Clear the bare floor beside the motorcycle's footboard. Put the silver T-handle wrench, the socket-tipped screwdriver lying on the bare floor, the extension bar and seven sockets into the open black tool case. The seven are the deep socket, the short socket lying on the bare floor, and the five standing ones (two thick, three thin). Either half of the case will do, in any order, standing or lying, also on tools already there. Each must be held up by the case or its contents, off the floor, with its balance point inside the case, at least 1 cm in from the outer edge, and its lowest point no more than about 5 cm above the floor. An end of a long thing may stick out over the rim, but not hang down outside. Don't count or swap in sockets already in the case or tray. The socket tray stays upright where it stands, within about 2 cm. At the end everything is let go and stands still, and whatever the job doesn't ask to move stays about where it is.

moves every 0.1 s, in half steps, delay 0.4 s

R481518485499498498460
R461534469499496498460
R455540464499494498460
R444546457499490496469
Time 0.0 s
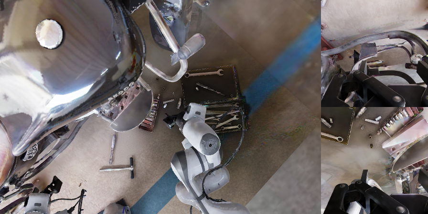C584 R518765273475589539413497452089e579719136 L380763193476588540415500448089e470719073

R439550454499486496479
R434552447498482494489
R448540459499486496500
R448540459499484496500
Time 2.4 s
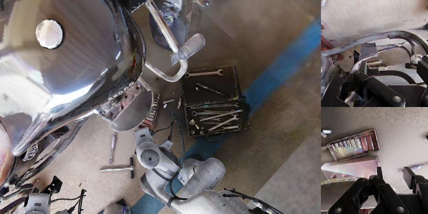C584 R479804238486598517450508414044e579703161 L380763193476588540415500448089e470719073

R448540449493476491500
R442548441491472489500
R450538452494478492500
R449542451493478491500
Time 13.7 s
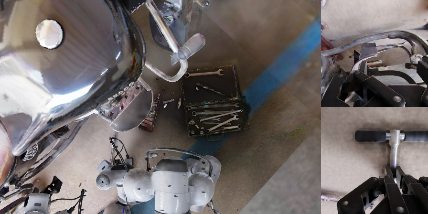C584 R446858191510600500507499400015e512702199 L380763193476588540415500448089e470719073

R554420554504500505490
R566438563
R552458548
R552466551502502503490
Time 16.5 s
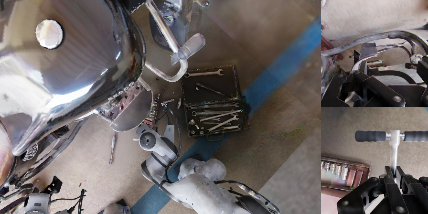C584 R498826237510599497497497400015e565695171 L380763193476588540415500448089e470719073

R552478571504502502490
R561480579
R548482569
R549484573506502501490
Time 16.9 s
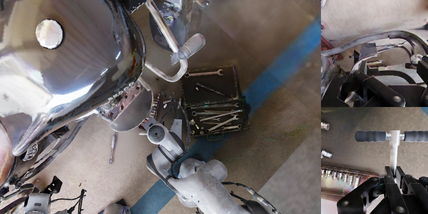C584 R507824244510599497496497400015e567696169 L380763193476588540415500448089e470719073

R551486579506502501490
R560488590506502501490
R545490581506502501490
R549496586506502501490
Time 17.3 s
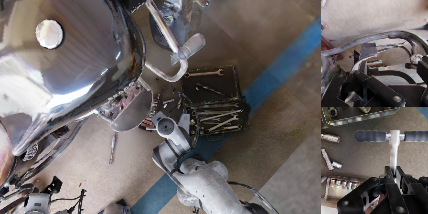C584 R516824250509600496494497400015e566696168 L380763193476588540415500448089e470719073

R551502592507502499490
R561506602507502499490
R550504590506502498490
R554508592506502498490
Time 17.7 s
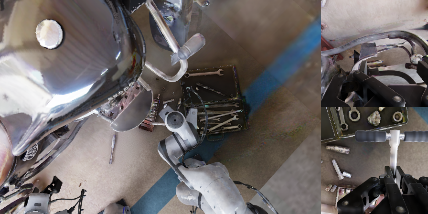C584 R524823257509600496493497400015e565696168 L380763193476588540415500448089e470719073

R558510597506502498490
R567514603506504498490
R555512591506502498490
R561514595505502496490
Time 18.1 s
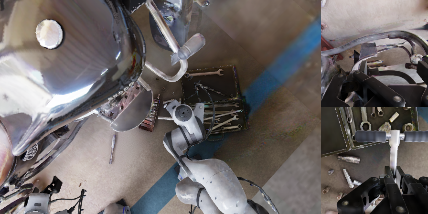C584 R532824264508600496491497400015e563695173 L380763193476588540415500448089e470719073

R565516597506502495490
R574520605506502495490
R564516592506502495490
R568520594506502495490
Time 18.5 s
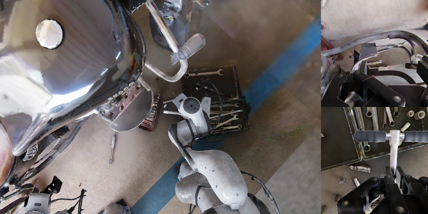C584 R540825272507600496489497401015e560693180 L380763193476588540415500448089e470719073

R569522596506502495490
R577524602506502495490
R564520589506502495490
R567522593505504496490
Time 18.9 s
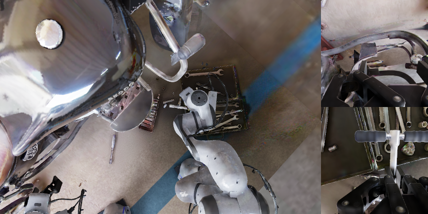C584 R548827280507600496487497401015e558692188 L380763193476588540415500448089e470719073

R569522596505504496490
R578524604506504495490
R568522591506502495490
R572524593505502494490
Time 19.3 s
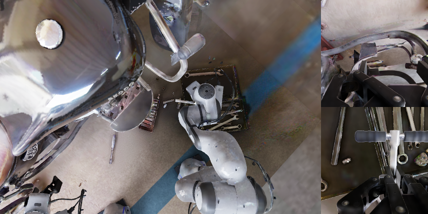C584 R557830287507600496486497401015e556692197 L380763193476588540415500448089e470719073

R575526594505502494490
R584526602507504492490
R573522590507502492490
R577526592507502492490
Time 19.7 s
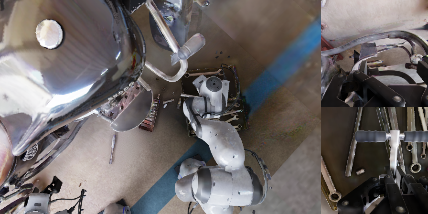C584 R564832295506600496484497401015e554693206 L380763193476588540415500448089e470719073

R579526593507502492490
R587528599507502492490
R576524588505500491490
R571534585504500492490
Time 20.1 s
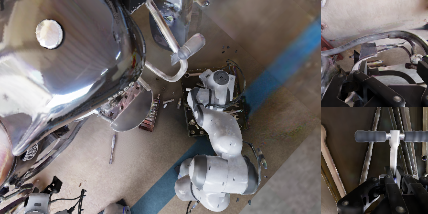C584 R572835303506600496482497402015e552696215 L380763193476588540415500448089e470719073

R560540577504498492490
R555542574504498492490
R551540569504498492490
R542532561505498494490
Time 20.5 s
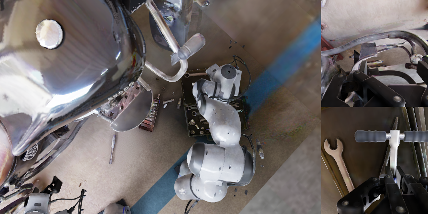C584 R581837311505600496481497402015e551699224 L380763193476588540415500448089e470719073

R533532553505498494490
R526532546507498492490
R522530541507500492490
R521530540507500492490
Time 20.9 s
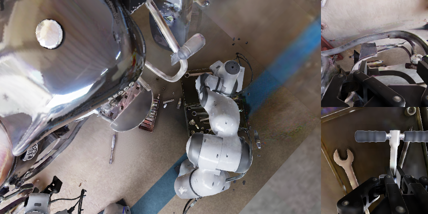C584 R587842316506600496481497402015e551703232 L380763193476588540415500448089e470719073

R519530538505498494490
R521528540505498494490
R522530538507498492490
R521524537507498492490
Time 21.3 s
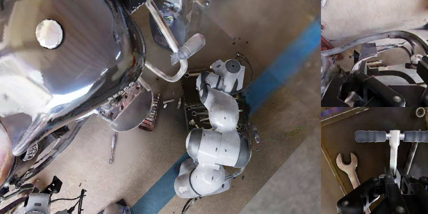C584 R588845317506600495481497402015e551706235 L380763193476588540415500448089e470719073

R520518535507498492490
R517512535508498494490
R518508537508498494490
R519508534506498495514
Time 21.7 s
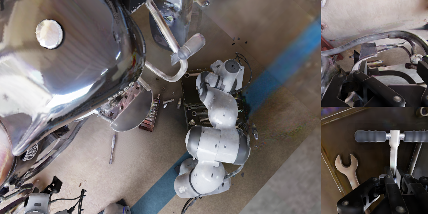C584 R588848318506600495481496402015e551707238 L380763193476588540415500448089e470719073

R519508534506498495513
R517508532505500494513
R516510531505500494506
R515512529505500494500
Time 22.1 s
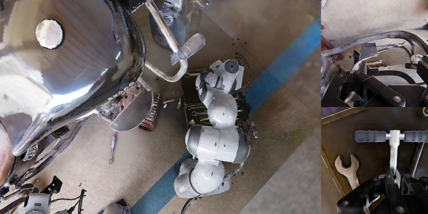C584 R588849318506600495481497402015e551708238 L380763193476588540415500448089e470719073

R515512526505500494500
R515512526505500494500
R515512526505500494500
R515512526505500494500
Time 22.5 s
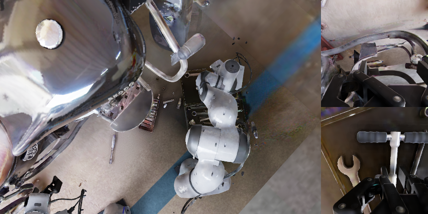C584 R589849319506600496481497402028e551708238 L380763193476588540415500448089e470719073

R515512526505500494500
R514512525504500495500
R512512519
R508508514
R506504511
R505502509
R503502508
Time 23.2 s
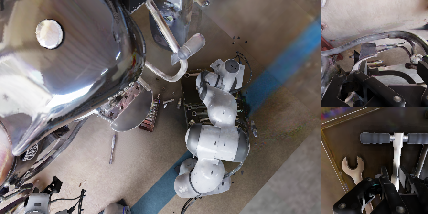C584 R590849321507600497481499402028e551708239 L380763193476588540415500448089e470719073

R503502508
R503502508
R503502508
R503502508
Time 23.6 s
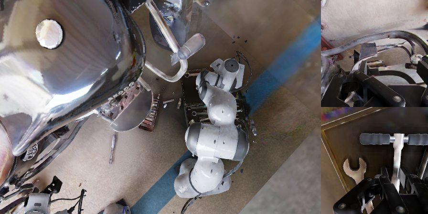C584 R590850321508600497481499402028e550709240 L380763193476588540415500448089e470719073

R502502506
R502502503
hold
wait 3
R496468495
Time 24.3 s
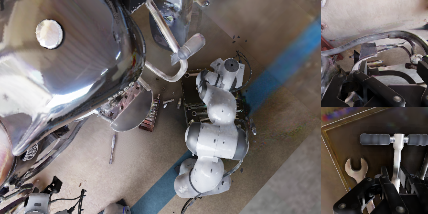C584 R591850322508600498482499402028e550709241 L380763193476588540415500448089e470719073

R493436491
R477424467500488500506
R459418441497474500506
R459436431494478502505
R450454412492468503500
R448468404491458502500
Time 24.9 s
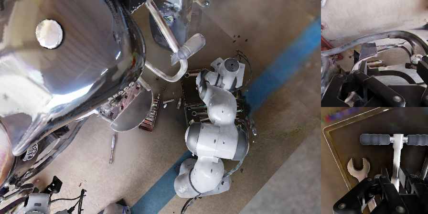C584 R591848323509600499482501402029e551709240 L380763193476588540415500448089e470719073

R445478396490446500500
R439482395493442501500
R434484402496440501500
R429486405497438502500
